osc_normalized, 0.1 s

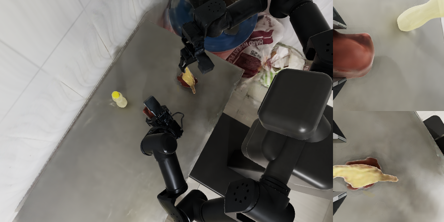R 386 -160 134, -15 9 -99, 53 85 0, 74. L 426 102 57, 51 -17 -85, -32 -95 0, 73. Camera 282 245 1055, 10 -18 -98, -86 -50 0

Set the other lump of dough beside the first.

[0.002, -0.060, 0.020, 0.000, 0.000, 0.000, -0.41, -0.009, -0.094, -0.002, 0.003, 0.000, -0.057, 0.15]
